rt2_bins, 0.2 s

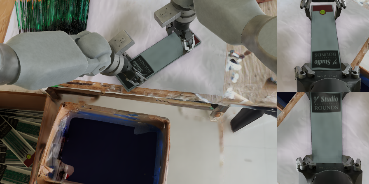R 629 -155 8, 0 0 -100, 88 47 -1, 80. L 553 -22 7, 21 -42 -88, -89 -46 0, 81. Camera 111 24 999, 35 -4 -94, -10 -99 0

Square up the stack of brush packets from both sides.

0 128 128 128 128 128 114 64 135 131 128 128 127 114 63
